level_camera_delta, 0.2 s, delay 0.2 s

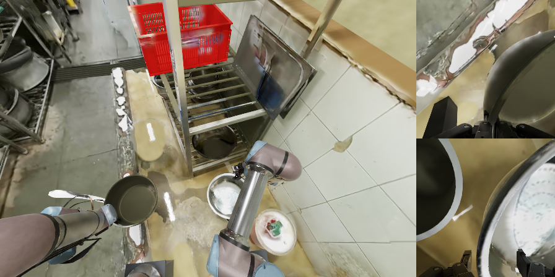R 270 1305 466, -37 92 -12, -22 -21 -95, 62. L -437 972 90, 39 92 4, 38 -20 90, 4. Camera 1432, 4 85 53, 100 -4 0

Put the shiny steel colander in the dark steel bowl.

R489527498500500500496 L500500500500500500496
